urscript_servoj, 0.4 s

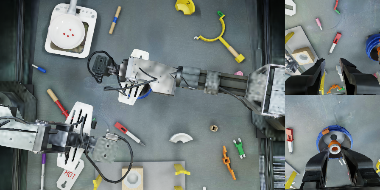R joints -11 30 -20 0 78 7, 87 21 97, 0 2 -100, 95 -30 0, 26. L joints -9 -14 19 -2 68 6, -59 138 202, -8 -25 -96, 96 -28 -1, 24. Camera 0 7 849, 7 0 -100, 0 -100 0
servoj([-0.1977, 0.5245, -0.3557, 0.0039, 1.3611, 0.1285]) # right
rq_move(146) # right
servoj([-0.1642, -0.2362, 0.3383, -0.0292, 1.1827, 0.0996]) # left
rq_move(153) # left

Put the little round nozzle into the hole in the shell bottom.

servoj([-0.1980, 0.5565, -0.2997, 0.0054, 1.2796, 0.1294]) # right
rq_move(192) # right
rq_move(149) # left
